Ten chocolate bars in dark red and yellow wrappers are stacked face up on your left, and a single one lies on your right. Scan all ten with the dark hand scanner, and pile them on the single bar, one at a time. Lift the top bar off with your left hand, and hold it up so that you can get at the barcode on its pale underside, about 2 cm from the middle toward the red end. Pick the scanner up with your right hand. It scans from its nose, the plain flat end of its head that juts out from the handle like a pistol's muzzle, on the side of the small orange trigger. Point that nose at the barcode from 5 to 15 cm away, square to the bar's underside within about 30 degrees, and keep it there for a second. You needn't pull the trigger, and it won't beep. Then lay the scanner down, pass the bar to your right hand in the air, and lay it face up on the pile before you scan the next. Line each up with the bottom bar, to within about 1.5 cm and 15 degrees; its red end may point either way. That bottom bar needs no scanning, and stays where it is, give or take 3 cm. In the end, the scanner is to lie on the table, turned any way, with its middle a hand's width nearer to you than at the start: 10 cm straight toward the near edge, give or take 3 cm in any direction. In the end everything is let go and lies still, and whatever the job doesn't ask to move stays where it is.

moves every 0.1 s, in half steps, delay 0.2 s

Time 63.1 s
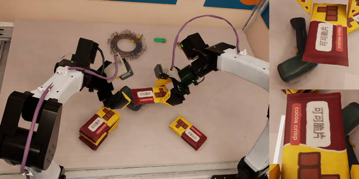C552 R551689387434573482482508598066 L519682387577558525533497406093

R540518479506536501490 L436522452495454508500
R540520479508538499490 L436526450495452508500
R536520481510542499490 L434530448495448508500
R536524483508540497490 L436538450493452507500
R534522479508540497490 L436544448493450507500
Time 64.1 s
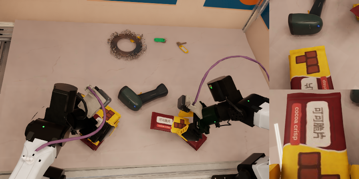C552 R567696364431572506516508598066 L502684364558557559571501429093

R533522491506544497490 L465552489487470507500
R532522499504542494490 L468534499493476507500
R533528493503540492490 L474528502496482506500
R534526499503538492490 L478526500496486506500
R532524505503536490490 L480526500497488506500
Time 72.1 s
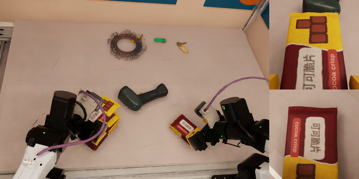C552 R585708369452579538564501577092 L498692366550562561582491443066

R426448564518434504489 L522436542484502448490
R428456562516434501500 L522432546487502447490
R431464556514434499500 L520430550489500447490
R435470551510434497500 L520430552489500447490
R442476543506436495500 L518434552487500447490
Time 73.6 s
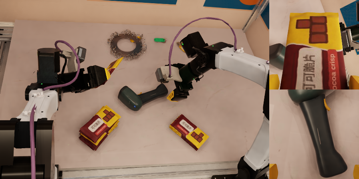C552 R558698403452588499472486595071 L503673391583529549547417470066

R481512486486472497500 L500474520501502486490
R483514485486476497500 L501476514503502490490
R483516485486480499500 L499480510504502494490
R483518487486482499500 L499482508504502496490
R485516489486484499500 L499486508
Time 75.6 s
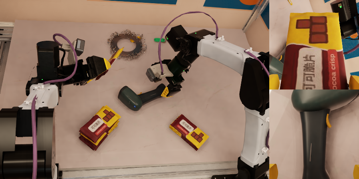C552 R552700405458589482448492585071 L503669396585521548539413470066

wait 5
R496518502
R490538499
R484558499
R480576494
R480584494
R480580498
R484564505
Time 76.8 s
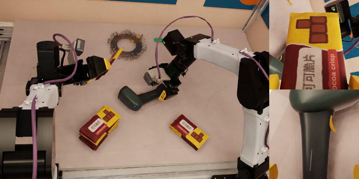C552 R550707404458589481447493585071 L503669396585521548539413470066

R486552505506504501500
R492534505504504500500
R494524503
R498520502502504498494
R500518500502504498494
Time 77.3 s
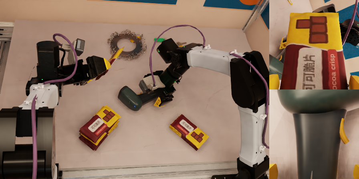C552 R548715404458589481447492584071 L503669396585521548539413470066

R500518500
R500518498
R502514498
R502510500
R504508502502502498494
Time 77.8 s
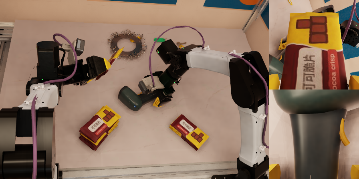C552 R547717404457589482448492585066 L503669396585521548539413470066

R504506502502502498494
R504504502
hold
hold
hold
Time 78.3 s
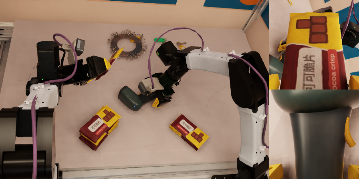C552 R547718404457589483449492585061 L503669396585521548539413470066

R500498500500500500493
R500498500500500500493
hold
hold
hold
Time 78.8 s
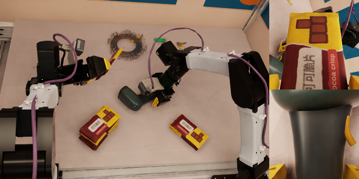C552 R548718404458589483449492585054 L503669396585521548539413470066

hold
R500498502500500500460
R500498502500500500460
R500498500500500500462
R500498500500500500462
R500498500500500500462
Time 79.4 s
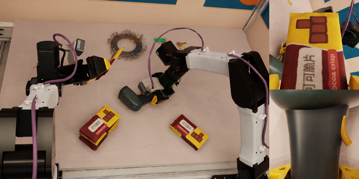C552 R547718404458589483449491585039 L503669396585521548539413470066

R500482498
R500466496
R503438488506494504490
R504410480511488511490
R505384470520480520490
R503364462528474528490
R502362456529470533490
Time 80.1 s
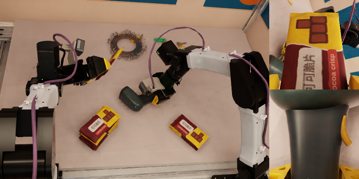C552 R548715403458589484448491585038 L503669396585521548539413470066

R498370452529466535490
R496390451525468534490
R494404453521470532490
R491426465516476527490
R488442477510482521490
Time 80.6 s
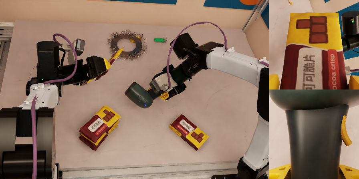C552 R551697397450586492439471573038 L503669396585521548539413470066

R488456481504488518490
R487460483503490516490
R487460483503492516490
R489460483503492516490
R491464485503494514490
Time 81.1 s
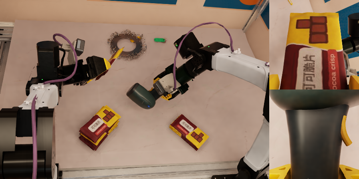C552 R551694396447585492436466569038 L503669396585521548539413470066

R491470491501494512490
R494484496499496506490
hold
hold
R500502504
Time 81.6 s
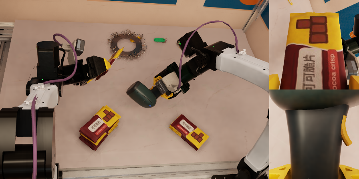C552 R550689393442581491436461566038 L503669396585521548539413470066

R499502506
R499502506
R499500506
R499500506
R499500506
R499502506
R500504504
R500506502
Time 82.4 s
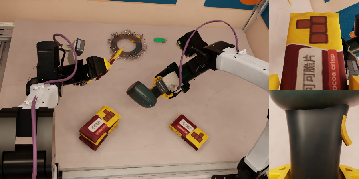C552 R550689393442581491436461566038 L503669396585521548539413470066

R500506502
R500506502
R500506500
R502506500
R502504500
R502504500
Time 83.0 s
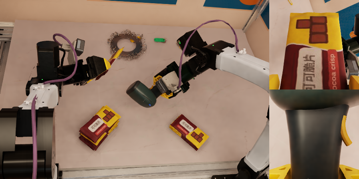C552 R549689394442581491436461566038 L503669396585521548539413470066

R500504500
R502504500
hold
hold
hold
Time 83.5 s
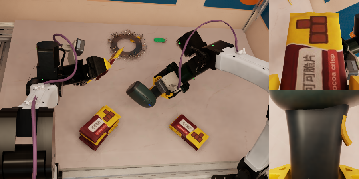C552 R549689394442581491436461566038 L503669396585521548539413470066

hold
R501516508496506496490
R501530516489512489490
R499554530485516485490
R498568542483520483490
R499548534489516487490
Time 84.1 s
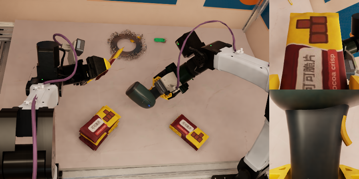C552 R549692394444582489436465568038 L503669396585521548539413470066

R501550536491518487490
R500550544491520487490
R498538542495518492490
R500554542491518489490
R502560542491520487490
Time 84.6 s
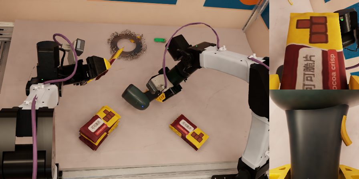C552 R548704399451586484438478576038 L503669396585521548539413470066

R499546538495516492490
R501544530493518489490
R504538526491518487490
R500530524495516490490
R502528518497512492490
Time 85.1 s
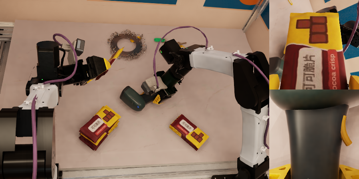C552 R548715404456588482444489582038 L503669396585521548539413470066

R507518509499508494490 L508510499506506504490
R505510508500506498490 L516518497513512511490
R505510506 L524528498520520520490
R505510506 L530532497528526524490
R505510506500504496533 L537532493534532529490
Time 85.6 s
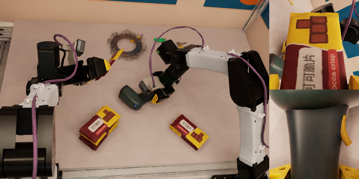C552 R548718405457589482447491584038 L503671396585522547541415467066

R506510504500504496533 L539534489534536529490
R510498505500504496529 L541534487535536531490
R512488505 L541534487533538531490
R520460506 L543536486533538531490
R526434504 L541538485533536531490
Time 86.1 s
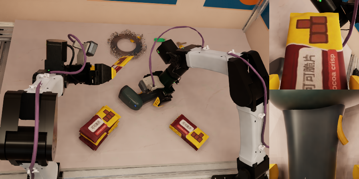C552 R548718406457588483448491585070 L508676398588530537547432444066

R532410501496504502500 L540536483530534529490
R539392491492508505500 L537532485526532526490
R537386485491510509500 L531526487522528524490
R530378476489512513523 L531524487520526522490
R525376470487512517523 L533526485518526522490
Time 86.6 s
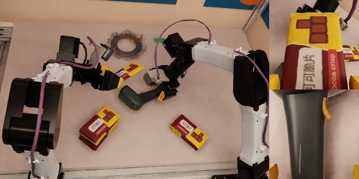C552 R552710409456588483453493588070 L515681398588539527544455423066

R521384466485512517511 L533524487516524519490
R519382464482514519500 L533524489516524521490
R518380459480516520500 L533522489518526522490
R514384457482516521500 L533520489516524521490
R488388449480518520500 L535520487518526522490
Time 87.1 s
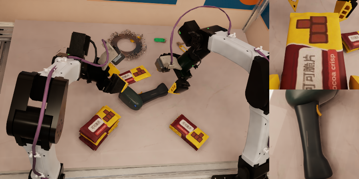C552 R557694409448584484462495592092 L519683399585547522538473411066

R465392441480520522500 L537520487518528524490
R462412447482516521500 L531518487514524519490
R448444449484514521500 L535518489510520519490
R441472457484514521500 L535518487509518517490
R451486464487512517500 L531516487505514512490
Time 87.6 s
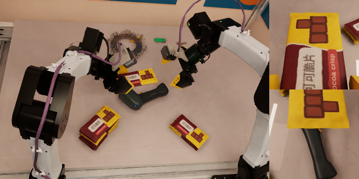C552 R555680405439577484475500597092 L525684400581556518527492404066

R456492474493506513500 L519514486499510508490
R461490485501502514500 L509512487496506504490
R469486485503500512500 L509510487494504501490
R471492483503498510500 L509510487494504501490
R471492483503498510500 L509510487492504501490
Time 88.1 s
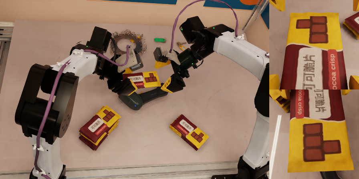C552 R549683401435574482482507598092 L528685400578560517521500402066

R473494482503496508500 L509508487492504499490
R477494482503496508500 L507504491494502499490
R479492484503496508500 L505500492
R479496484503496506500 L502498496
R477498484501496506500
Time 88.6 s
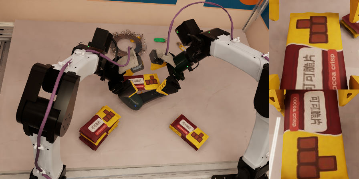C552 R545685401434573483482507598092 L529687399578561514520497402066

R477500482501496506500
R481500482502496504500
R487500485
R489496487502496504500
R491496487
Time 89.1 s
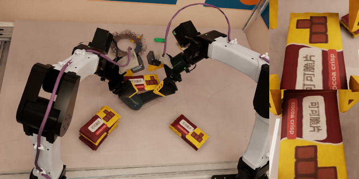C552 R543686400433572484482506598092 L529687399578561514520497402066

R493496487
R493496485
R493494487
R495490492
R496488496
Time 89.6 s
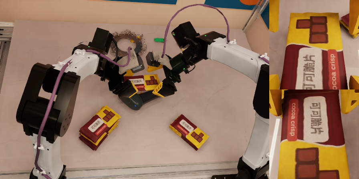C552 R543687399433572483482506598092 L529687398578561514520497402066

R498488498
R500488498
R500488498
R500490498
R500492498
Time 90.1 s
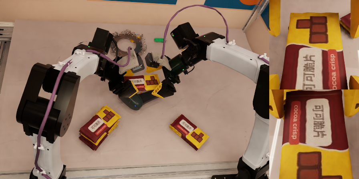C552 R542687399433572482481506598092 L529686398578561514520497402066

R500498500
hold
hold
hold
R502502500500500500460
R502502500500500500460
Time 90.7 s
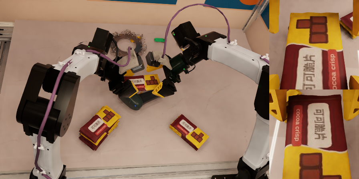C552 R542685398432571483481505598092 L529686398578561514520496402066

R500502500500500500460
R500502500498500500460
R500502500500500500460
R500502500500500500460
L498500502502500500529
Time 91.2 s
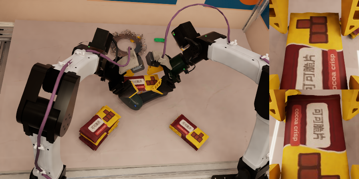C552 R542685399432571483481505598066 L529686398578561513520496402066

L498500500502500500529
R506502499 L486494495502500500525
R512498501 L477486490
R529502488 L456482470502492500500
R542500476 L438480449500482502500
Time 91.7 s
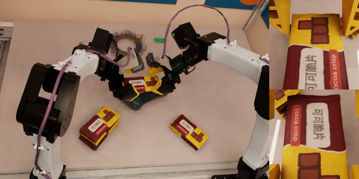C552 R542686398432572482481506598066 L529686398578561513520496402093

R538496479 L448488447500484502500
R538492477506508504490 L452496446498476504500
R539496469508516505490 L448512445496468506500
R541502463504518502490 L444522447493466507500
R539500467506526503490 L442518453497460508500
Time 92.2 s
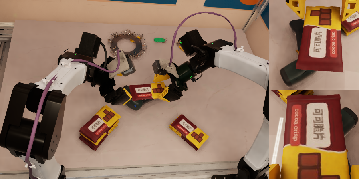C552 R549689391433572482482507598066 L521682389578559521528497404093

R538502475508534503490 L441518457501456508500
R538508477506534501490 L445526457499458508500
R538510479508538499490 L445526457499456508500
R534510481510540497490 L443530459499454508500
R534512483508538497490 L445534461497456508500
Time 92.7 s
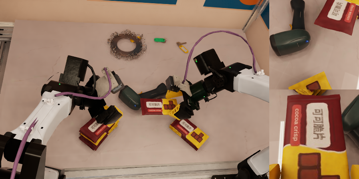C552 R558690378430570490495509600066 L512684375571561535547496412093

R532512479508540497490 L445540459497454508500
R534512479508542497490 L442550455493450507500
R532514481506540497490 L446556455491454509500
R534514477506542497490 L455556464489458509500
R536516475506546497490 L464556475489462509500
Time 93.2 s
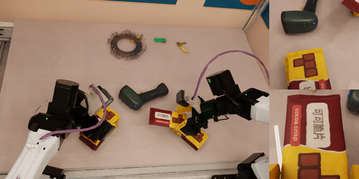C552 R565694367430571504514507599066 L504687365561559553566499425093

R534516481506542497490 L467558483487468509500
R533514489506544497490 L470544493489474509500
R532518497504542494490 L474528502493480509500
R533522493503540492490 L480520504495486508500
R532520497503538492490 L484518503497490508500
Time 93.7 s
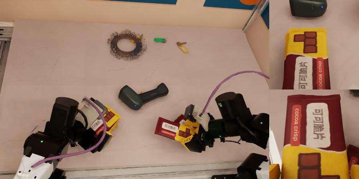C552 R570697357430570518530506595066 L500692360552561560577498436093

R530516505503536490490 L486518503497492508500
R529516511503534490490 L486518503497492508500
R527516514503532490490 L488516501497494506500
R525516516505530492490 L492512499500496504500
R523514514507528493490 L496506500
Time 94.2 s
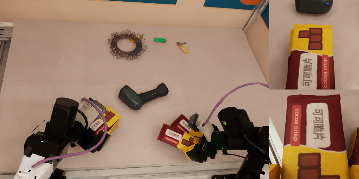C552 R573700351433570524540506591066 L498694360548563561579499439093

R521510516506528495490
R521508518508528495490
R518504524508524495490
R516500525508522495490
R514498527508518495490
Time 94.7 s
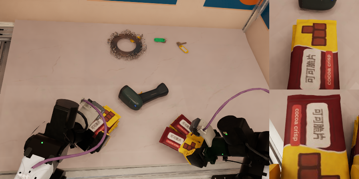C552 R575702349436571528547507588066 L497695360546564562580500440093

R512496525508516497490
R510496523508514497490
R510496523508514497490
R508496521508512497490
R507496517508508497490
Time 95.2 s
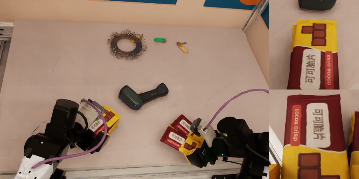C552 R576703350437571531550506586066 L497695360546564562580500440093

R503496512506506499490
R499496506
R498496502
R496496500
R496496500
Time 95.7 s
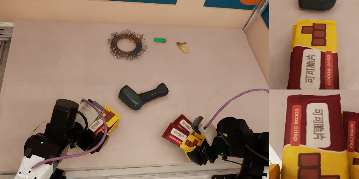C552 R577703352440571537555502584066 L497695360546564562580500440093

R496498500
R496496500
R496496500
R496496500
R496496500
R498496502
R511498517500504502490 L502504502
R523500532502510502490 L504510504500502500500
R530502543502514502490 L505514506
R531504539502508502490 L505514510502504500500
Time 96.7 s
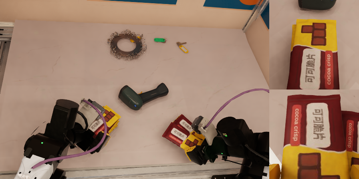C552 R578703354442572539557502582066 L497696360546564561580500440093

R527514532502504502490 L505514512502506500500
R524520530502502504490 L505514512502506498500
R516532521502500504490 L505512512504506498500
R509538517502500504490 L503510514506506501500
R497536506502494504490 L503510514506504501500
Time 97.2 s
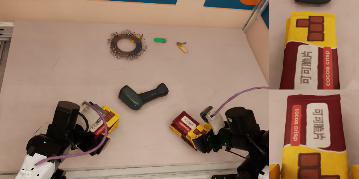C552 R587704364450571549570501571066 L498700360548565559579498439093

R494530501502492504490 L503510514506504501500
R490516499502492504490 L501506512
R490508499502492504490 L499500512
R490504497502492504490 L499494512
R492506495500492504490 L497496510
